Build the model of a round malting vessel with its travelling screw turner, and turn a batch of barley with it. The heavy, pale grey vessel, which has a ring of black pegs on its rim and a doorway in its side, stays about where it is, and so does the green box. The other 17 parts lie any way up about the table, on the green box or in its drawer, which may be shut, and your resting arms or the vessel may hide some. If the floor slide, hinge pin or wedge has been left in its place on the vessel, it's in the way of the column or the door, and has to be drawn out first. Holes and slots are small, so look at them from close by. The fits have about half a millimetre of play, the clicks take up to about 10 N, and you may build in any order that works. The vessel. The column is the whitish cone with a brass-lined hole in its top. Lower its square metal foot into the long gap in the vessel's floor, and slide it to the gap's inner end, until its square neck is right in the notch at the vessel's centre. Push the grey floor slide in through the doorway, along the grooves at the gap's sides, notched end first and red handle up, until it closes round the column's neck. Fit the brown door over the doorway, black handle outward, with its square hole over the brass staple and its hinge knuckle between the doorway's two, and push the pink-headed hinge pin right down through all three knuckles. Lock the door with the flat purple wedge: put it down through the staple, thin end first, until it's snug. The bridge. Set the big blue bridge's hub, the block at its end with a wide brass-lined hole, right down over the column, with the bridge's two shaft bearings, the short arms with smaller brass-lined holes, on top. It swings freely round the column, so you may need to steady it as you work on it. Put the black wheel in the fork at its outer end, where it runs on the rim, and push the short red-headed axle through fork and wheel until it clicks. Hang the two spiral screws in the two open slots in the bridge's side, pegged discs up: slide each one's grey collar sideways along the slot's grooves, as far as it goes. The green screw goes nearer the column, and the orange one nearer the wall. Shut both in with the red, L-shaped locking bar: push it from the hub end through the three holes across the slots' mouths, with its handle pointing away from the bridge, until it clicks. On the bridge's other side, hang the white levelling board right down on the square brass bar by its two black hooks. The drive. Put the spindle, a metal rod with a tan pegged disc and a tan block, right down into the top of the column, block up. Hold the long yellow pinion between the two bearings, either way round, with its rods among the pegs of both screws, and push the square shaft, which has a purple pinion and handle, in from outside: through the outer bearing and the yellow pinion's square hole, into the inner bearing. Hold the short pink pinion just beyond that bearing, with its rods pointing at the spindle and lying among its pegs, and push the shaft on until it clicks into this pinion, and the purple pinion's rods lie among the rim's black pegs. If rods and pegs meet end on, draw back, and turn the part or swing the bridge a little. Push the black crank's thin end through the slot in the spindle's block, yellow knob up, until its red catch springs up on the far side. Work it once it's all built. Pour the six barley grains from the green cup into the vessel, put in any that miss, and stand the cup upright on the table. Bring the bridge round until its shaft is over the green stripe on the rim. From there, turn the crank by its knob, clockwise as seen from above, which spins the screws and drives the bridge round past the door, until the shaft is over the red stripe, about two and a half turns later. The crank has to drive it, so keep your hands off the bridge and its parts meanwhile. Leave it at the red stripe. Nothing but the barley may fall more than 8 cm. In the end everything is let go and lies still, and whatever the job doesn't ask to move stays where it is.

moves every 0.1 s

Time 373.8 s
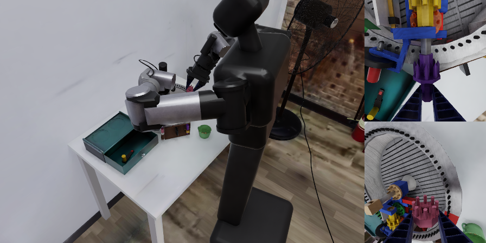C544 R505721537452588504587548493036e598671562 L473732484499599513600502493017e464644416

R468498481501499514490e496526481
R475501481500499511490e496525480
R477508482500499510490
R478514486501500510490
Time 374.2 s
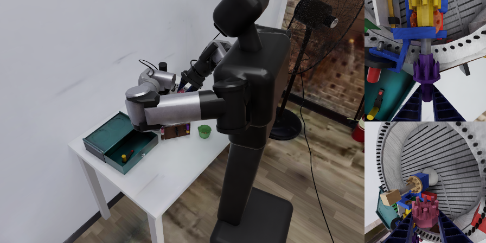C544 R494722531437578505578563495036e598680555 L473732484499599513600502493017e464644416

R483516485499500508490
R487512489499500506490
R488509494500500504490
R488507496
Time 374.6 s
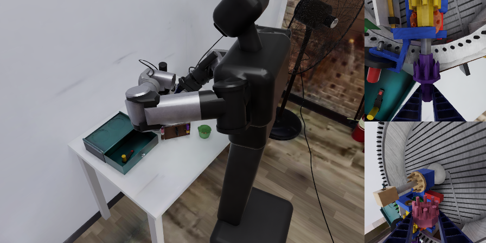C544 R489728527432573505573568495036e598685549 L473732484499599513600502493017e464644416

R489505497500500502490
R490502497500500503490e497507492
R492502498
R494502499500501502490
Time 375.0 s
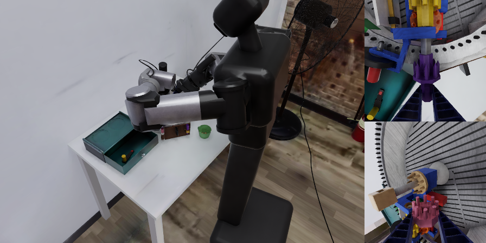C544 R486729526431572504572570495036e597687547 L473732484499599513600502493017e464644416

R493501499
R494502497
R493501498500500502490
R494499499
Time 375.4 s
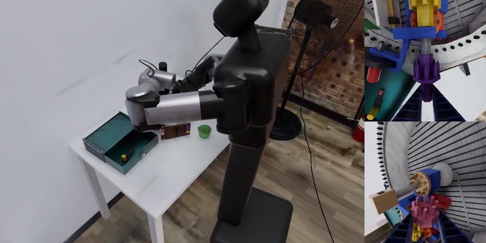C544 R484730526429570505570571494036e596689546 L473732484499599513600502493017e464644416

R497500499
R498499499
R498499499
R498498499
R498498499
R499499500
R499499500
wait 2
L499500500
L498499500500501499490
